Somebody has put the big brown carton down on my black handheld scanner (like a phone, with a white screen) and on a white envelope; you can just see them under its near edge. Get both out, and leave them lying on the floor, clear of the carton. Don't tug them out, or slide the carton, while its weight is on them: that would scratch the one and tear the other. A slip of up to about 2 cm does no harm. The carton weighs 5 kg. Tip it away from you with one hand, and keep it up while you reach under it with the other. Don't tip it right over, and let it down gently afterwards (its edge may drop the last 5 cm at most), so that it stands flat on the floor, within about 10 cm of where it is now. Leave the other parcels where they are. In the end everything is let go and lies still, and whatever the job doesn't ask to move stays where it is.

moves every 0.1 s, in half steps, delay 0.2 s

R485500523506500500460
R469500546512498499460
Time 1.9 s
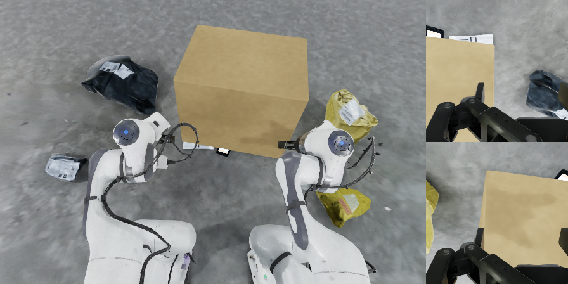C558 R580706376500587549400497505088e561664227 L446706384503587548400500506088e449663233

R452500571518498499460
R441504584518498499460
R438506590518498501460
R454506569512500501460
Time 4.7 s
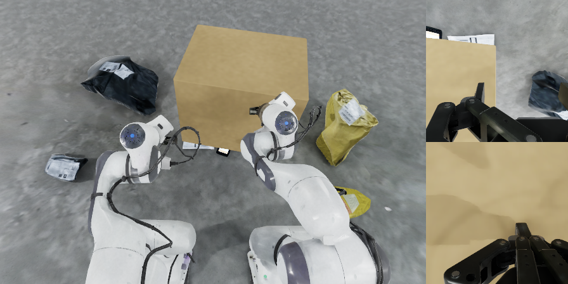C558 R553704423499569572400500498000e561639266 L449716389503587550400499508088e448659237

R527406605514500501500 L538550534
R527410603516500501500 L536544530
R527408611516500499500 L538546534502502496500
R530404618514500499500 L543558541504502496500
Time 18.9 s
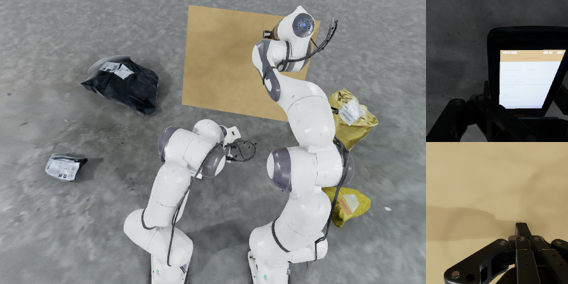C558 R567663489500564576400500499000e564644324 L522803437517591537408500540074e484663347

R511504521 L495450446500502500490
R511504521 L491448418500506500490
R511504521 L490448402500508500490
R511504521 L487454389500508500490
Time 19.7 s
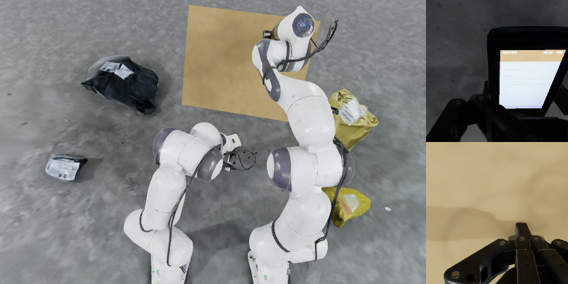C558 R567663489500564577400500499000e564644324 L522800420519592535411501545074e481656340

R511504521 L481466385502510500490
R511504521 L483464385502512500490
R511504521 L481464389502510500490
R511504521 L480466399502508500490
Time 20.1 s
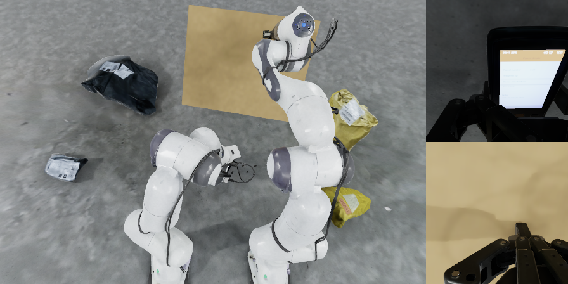C558 R567663489500564577400500499000e564644324 L521800404520592534414500550074e480653336

R511504521 L481466423
R511504521 L484476437502504500490
R511504521 L487482449
R511504521 L491488454
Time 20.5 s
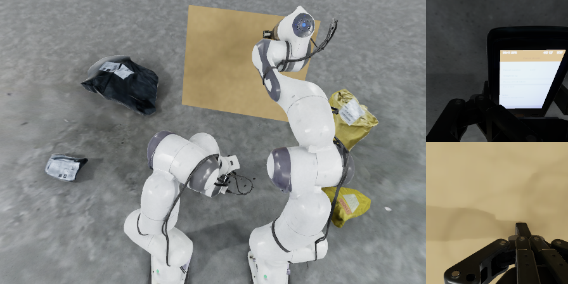C558 R567663489500564577400500499000e564644324 L519800392521592533416500554074e479650332

R511504521 L494488464
R511504521 L494492472
R511504521 L497496480
R511504521 L497502484
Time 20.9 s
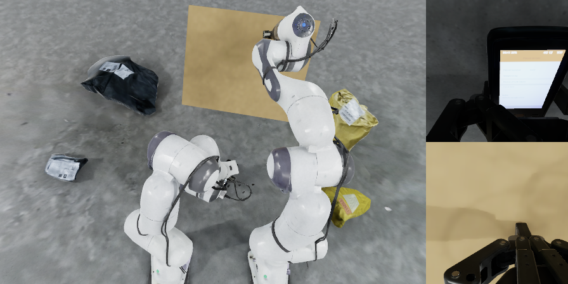C558 R567663489500564577400500499000e564644324 L519801388522592533417500556074e479650332

R511504521 L497506486
R511504521 L497510486
R511504521 L497512486
R513504521 L499506488
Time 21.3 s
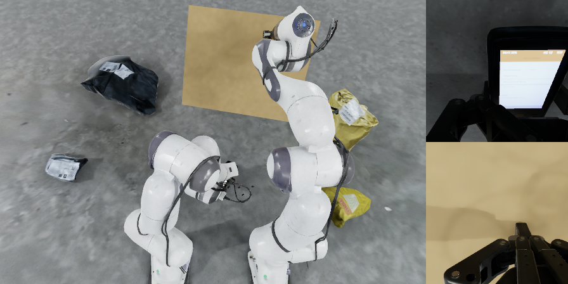C558 R567663489500564577400500499000e564644324 L518803386522592533417500556074e480651333

R511504521 L499502490
R511504521 L499502490
R511504521 L499502490
R511504521 L499502490
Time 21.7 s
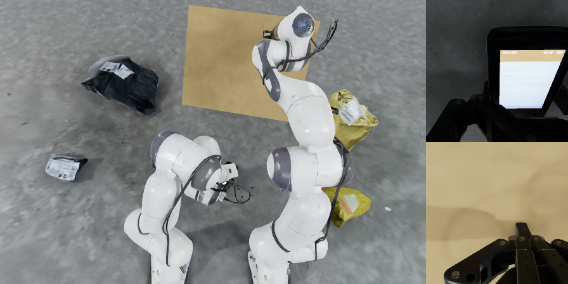C558 R567663489500564577400500499000e564644324 L518803386522591534417499556074e481652334

R511504521 L499502490
R511504521 L499502490
R511504521 L497502492
R511504521 L496500492
R511504521 L496500494
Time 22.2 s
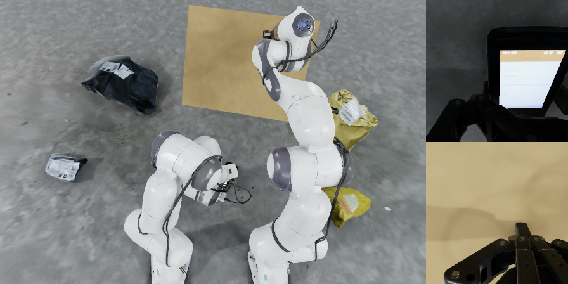C558 R567663489500564577400500499000e564644324 L519803386522591534416500554074e481652333

R511504521 L494502494
R511504521 L494502494
R511504521 L494502494
R506510494 L494502496498500500514
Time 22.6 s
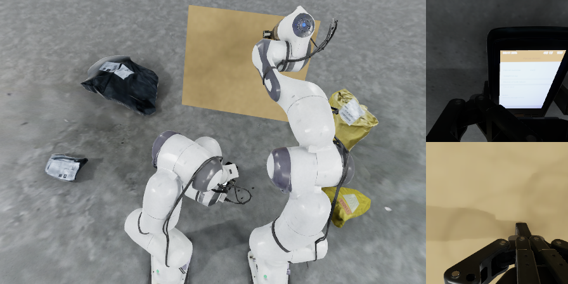C558 R567663489500564577400500499000e564644324 L519803386522591535416500554074e482652333

R500518464 L494502496498500500514
R500518464 L494502496498500500514
R494524436 L496500498498500500509
R489530415 L503496508
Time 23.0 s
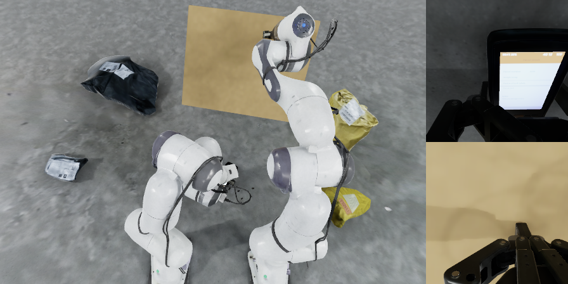C558 R567664488499564577400500499000e564643322 L518804384522592534416500554088e482652333

R486532407 L507492512
R485536395 L507470514
R483540391 L505446514
R485536397 L505432512
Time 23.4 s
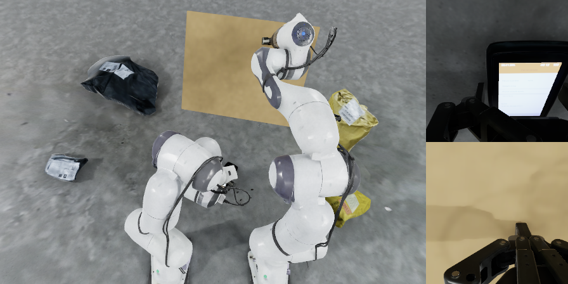C558 R565667479499565576400500499000e564640313 L517804384521592533416500554088e481651332

R486536401 L482424525504496498500
R486534407 L456424537506490498500
R486532413 L431432544506484498500
R489530419506502500500 L417448549506482498500
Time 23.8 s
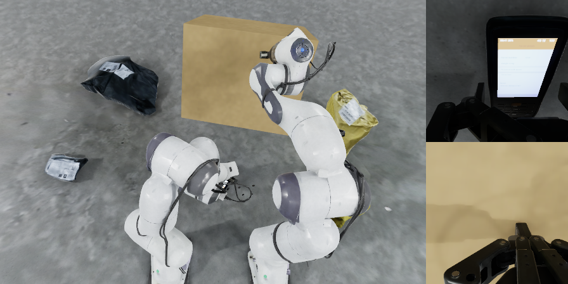C558 R562673464498567575400500497000e563637300 L517797388522591535415500553088e477647328

R489528423508502499500 L413460554506480498500
R489524427508502499500 L415470555506480498500
R495512448510504499500 L438478540506486498500
R495508452510504499500 L441480542506486498500
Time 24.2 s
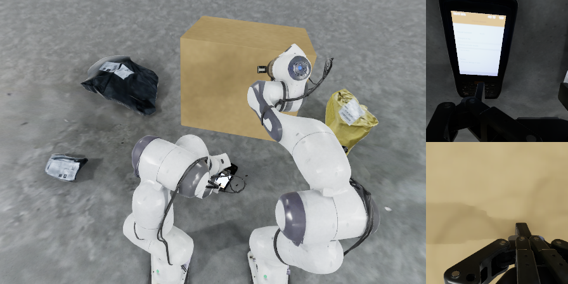C558 R559680451497568573400500497000e563636288 L505791396519590540410500544088e471645326

R495506456512504499500 L441476548508484497500
R495506454514504499500 L432474558508482497500
R498494468514504499500 L445476552508486497500
R498498462514504499500 L445476556508486496500
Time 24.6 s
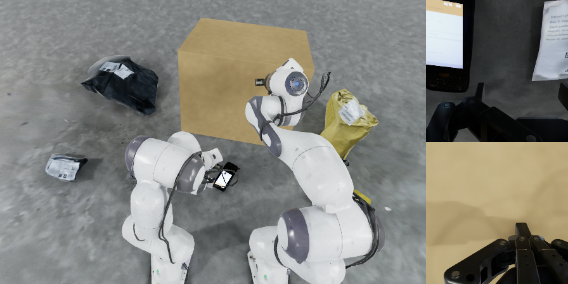C558 R557687441497569572400500497000e563637279 L495790402516589543407500536088e467644327

R495500458516504499500 L444476558510484495500
R500486474518504499500 L457480547508488497500
R498488472518504499500 L472484534506492498500
R498486472518504499500 L491490521
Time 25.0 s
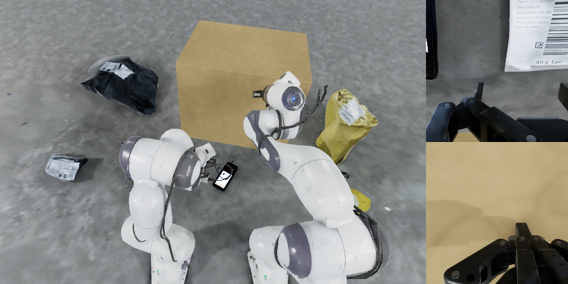C558 R555695432497570571400500497000e562638272 L487788408514588546404500528088e464644328

R498484476520504499500 L501492514
R501480478520504499500 L501492512
R501476482520504499500 L501492512
R501470486522504499500 L501494512
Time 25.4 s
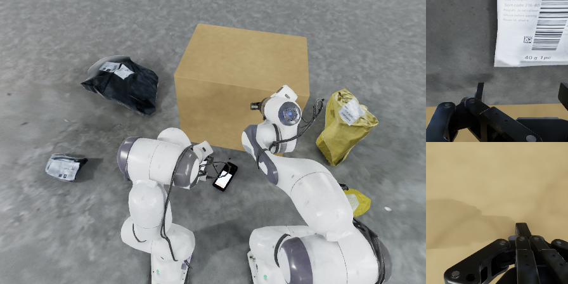C558 R553703423498571570400500497000e562639265 L486788410513587547404500527088e464644329

R501464490524504500500 L499496508
R501458492524504500500 L498498506
R501454488526504500500
R498468470520502499500
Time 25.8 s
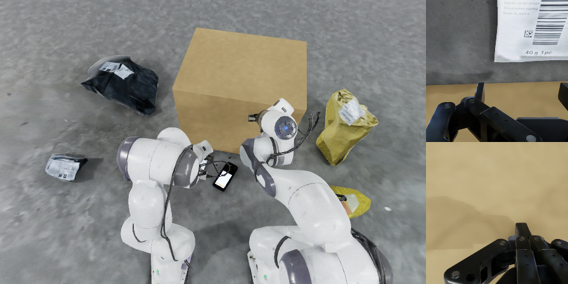C558 R552710417498571571400500497000e562641261 L486787411514587548404500527088e463644329

R495474448510502499540
R492484430502504498540
R493492422494504498540
R496496432494504498540
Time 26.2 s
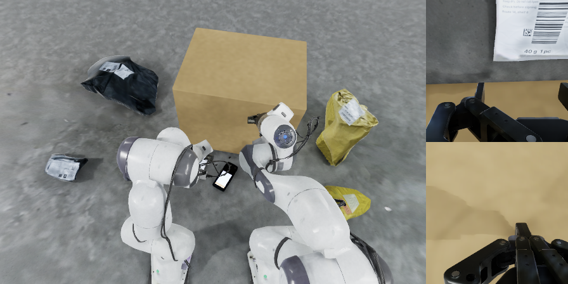C558 R550709414497568574400500497011e561643257 L486787411514587548404500527088e463644329

R498494436492504501540
R498496444492504501540
R497496448492502501540
R497494454492502501530
